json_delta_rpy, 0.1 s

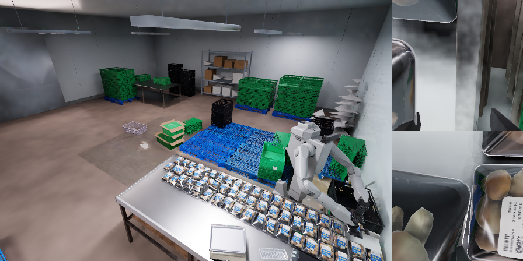R 701 -253 100, 25 37 -89, 55 -82 -18, 0. L 617 -68 91, 6 -25 -97, -48 84 -25, 53. Base. Camera 959 -2043 1727, -79 42 -45, 47 88 0

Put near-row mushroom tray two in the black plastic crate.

{"right": {"position": {"x": -1.7, "y": 1.6, "z": -0.7}, "rotation": {"roll": -0.5, "pitch": 0.1, "yaw": 0.0}}, "left": {"position": {"x": -3.7, "y": 10.6, "z": -5.3}, "rotation": {"roll": 0.4, "pitch": 0.3, "yaw": 0.2}, "grip": 0.60}}
